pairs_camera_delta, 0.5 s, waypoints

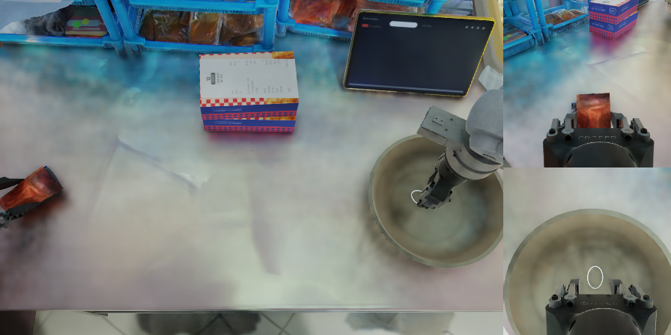R 321 49 883, -2 35 94, 51 -80 31, 46. L -409 46 867, 61 -24 75, 62 74 -26, 54. Camera 872, 2 -35 -94

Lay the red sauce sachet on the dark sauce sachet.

R: position x=+3 y=+5 z=+10 rotation rx=-0.3 ry=+0.3 rz=-0.2 grip=-1 | L: position x=-4 y=-5 z=+15 rotation rx=+0.1 ry=-0.2 rz=-0.2 grip=-11
